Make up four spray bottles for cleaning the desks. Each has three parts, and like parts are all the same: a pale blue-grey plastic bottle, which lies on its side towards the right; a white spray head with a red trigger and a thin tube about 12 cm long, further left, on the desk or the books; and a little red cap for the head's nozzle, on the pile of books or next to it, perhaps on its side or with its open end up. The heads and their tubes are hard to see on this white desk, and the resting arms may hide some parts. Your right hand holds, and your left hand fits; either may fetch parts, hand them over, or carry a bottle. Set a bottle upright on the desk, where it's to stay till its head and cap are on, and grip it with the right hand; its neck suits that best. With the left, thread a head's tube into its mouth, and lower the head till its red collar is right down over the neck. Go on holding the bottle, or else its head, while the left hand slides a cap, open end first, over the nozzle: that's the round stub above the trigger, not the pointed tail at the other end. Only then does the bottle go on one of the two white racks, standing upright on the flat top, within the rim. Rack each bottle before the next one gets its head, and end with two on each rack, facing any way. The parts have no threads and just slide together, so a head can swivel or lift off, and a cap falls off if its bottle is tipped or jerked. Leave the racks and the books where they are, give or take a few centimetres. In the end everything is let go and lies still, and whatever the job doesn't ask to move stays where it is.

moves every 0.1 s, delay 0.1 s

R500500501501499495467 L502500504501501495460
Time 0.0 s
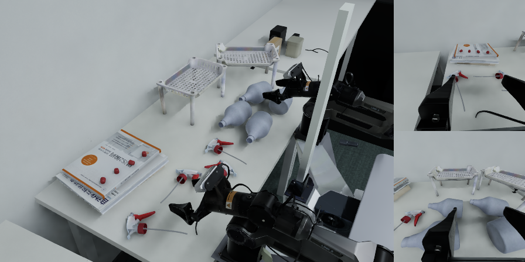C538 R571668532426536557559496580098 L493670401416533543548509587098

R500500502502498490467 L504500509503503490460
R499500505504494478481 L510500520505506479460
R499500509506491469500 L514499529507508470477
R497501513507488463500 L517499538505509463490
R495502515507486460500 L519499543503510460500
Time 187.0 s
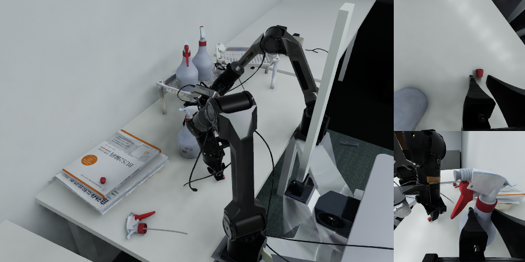C538 R496678484446529421417500556035 L521704450525597505524499403028

L502510498
L502509498
L502508498
L502507497
L501506497499501501494
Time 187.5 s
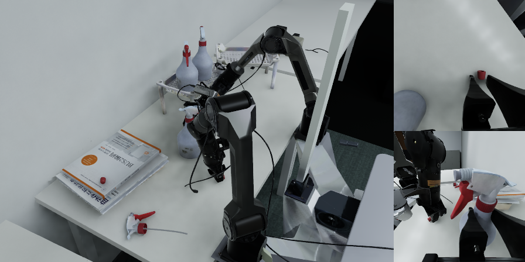C538 R496678484446529421417500556035 L521705451525597506524499403028

L501506497499501501494
L501505498499501501488
L501505497499501500488
L500504497499501500490
L500504497499501500492
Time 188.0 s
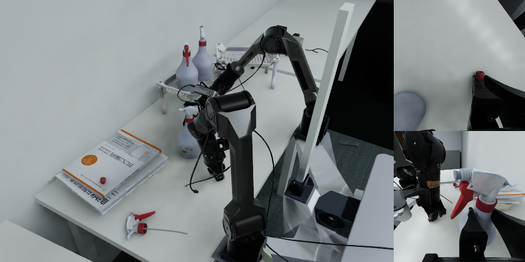C538 R496678484446529421417500556035 L521705451525597505524499403015

L500504498499500500492
L500503498499500500495
L501503497499500500504
L501503497
L501503497
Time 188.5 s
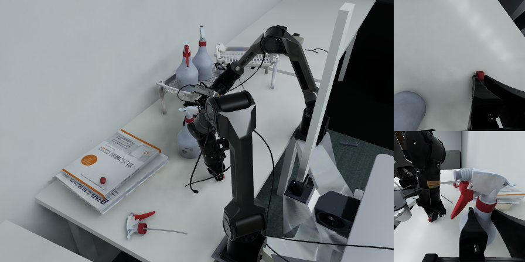C538 R496677484446529421417500556035 L521705451525597505523499403014

L501503497
L501503497
L501503497
L501503497
L501503497
L501503497
L501496497
L501489498
L501476500498491499500
L501463503497483498500
L501450511498472497500
L502443518500464497500
L502438523501459496500
L502435527503457495500
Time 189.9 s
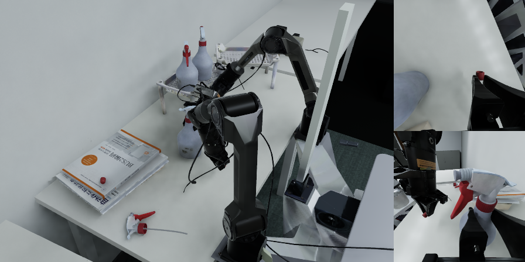C538 R496677484446529421417500556035 L522692453525596510553495415015

L501441526502457494500
L501448524501457492500
L501458520499457490500
L501464517499457489500
L500467515498458487500
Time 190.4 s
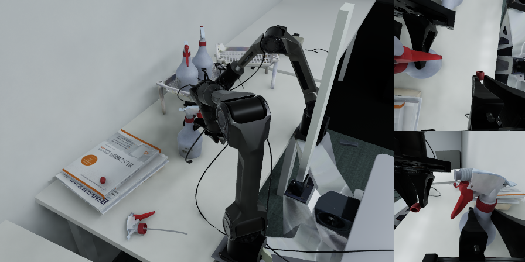C538 R496677484446529421417500556035 L522675463523595523591488460015

L501469515498458486500
L501469515498458485500
L500470515497458485500
L499471515497459484500
L500471514497459483500
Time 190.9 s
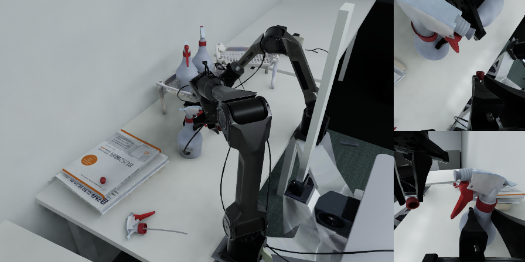C538 R496677484446529421417500556035 L522668469523593530594471518015

L500473514497459482500
L499474513497459482500
L498474513497459482500
L498474513496460481500
L497473513496461480500
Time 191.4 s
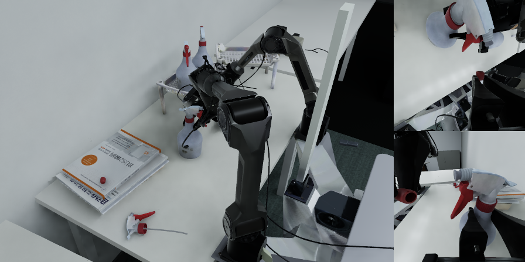C538 R496677484446529421417500556035 L522662474525590536561456566015

L497475513496462480500
L492480512497468483500
L488484512497475485500
L483488511499485489500
L480491509500492492500
